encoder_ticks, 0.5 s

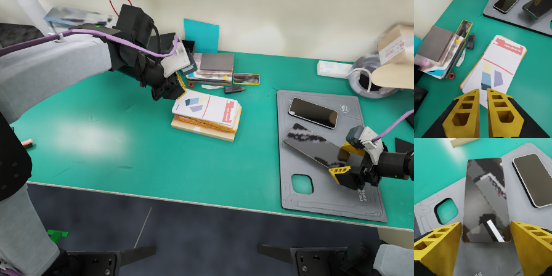R joints -36 88 42 -42 -41 -87, 248 -358 58, 40 52 -75, 78 -62 -1, 76. L joints -20 121 97 -41 32 47, 437 62 118, 16 -62 -77, -96 -27 1, 7. Camera 71 -1 568, 43 -1 -90, -1 -100 0
1635,3053,2525,1565,1580,1057,76,1825,3424,3156,1578,2407,2582,7

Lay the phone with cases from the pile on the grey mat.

1558,3186,2593,1512,1561,887,35,1825,3424,3153,1578,2407,2582,7
